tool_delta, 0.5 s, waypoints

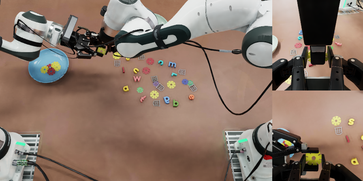R -144 893 603, -33 94 7, 92 34 -19, 40. L -146 899 603, 92 34 -20, -21 0 -98, 40. Camera 1083, 0 91 42, 100 0 0

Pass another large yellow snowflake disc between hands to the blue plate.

R499499500500500500515 L499498500501500500460
